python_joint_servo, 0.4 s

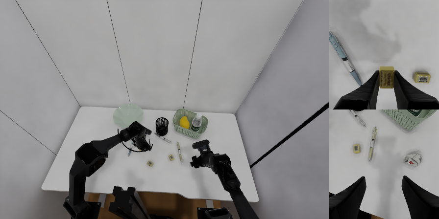R joints 12 63 -43 3 48 -10, 244 -243 180, 43 15 -89, 35 -94 1, 59. L joints -35 117 -87 2 63 -7, 335 77 62, 0 0 -100, -47 -88 0, 21. Camera -83 -67 965, 63 2 -78, 5 -100 2
right.servo_j([0.209, 1.094, -0.749, 0.048, 0.831, -0.174])
right.gripper.move(0.059)
left.servo_j([-0.603, 2.036, -1.517, 0.028, 1.093, -0.129])
left.gripper.move(0.021)

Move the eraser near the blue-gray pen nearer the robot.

right.servo_j([0.206, 1.091, -0.755, 0.062, 0.832, -0.177])
right.gripper.move(0.060)
left.servo_j([-0.645, 1.831, -1.170, 0.018, 0.979, -0.422])
left.gripper.move(0.016)
